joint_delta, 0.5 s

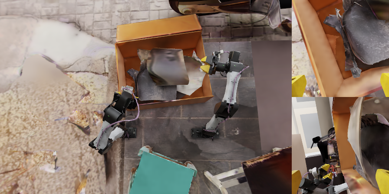R joints -14 116 116 -77 -79 19, 430 -249 316, 28 94 -18, -13 -15 -98, 90. L joints -33 70 101 -88 -16 -11, 223 219 348, 59 -5 -80, -26 -96 -13, 89. Camera 13 11 1443, 18 8 -98, 1 -100 -8

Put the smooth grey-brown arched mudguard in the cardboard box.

R446412435488574458501 L500500500500500500501
